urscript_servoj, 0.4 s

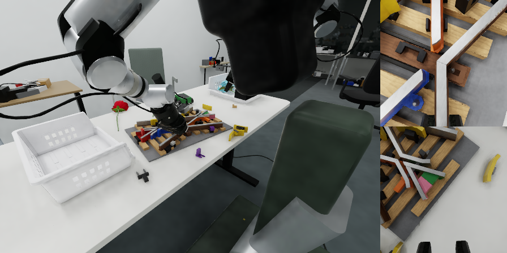R joints 14 -63 12 -136 -35 53 -76, 214 -269 177, 36 22 -91, 52 -86 0, 25. L joints -43 46 -73 -95 44 31 102, 232 65 45, 11 -49 -86, -97 -22 1, 14. Camera -295 509 447, 62 -62 -48, -70 -71 0
servoj([0.2380, -1.0980, 0.2008, -2.3730, -0.6140, 0.9215, -1.3344]) # right
rq_move(185) # right
servoj([-0.7469, 0.8067, -1.2662, -1.6535, 0.7651, 0.5376, 1.7833]) # left
rq_move(215) # left

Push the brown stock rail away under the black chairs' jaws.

servoj([-0.7603, 0.8037, -1.2702, -1.6409, 0.7832, 0.5355, 1.7920]) # left
rq_move(217) # left
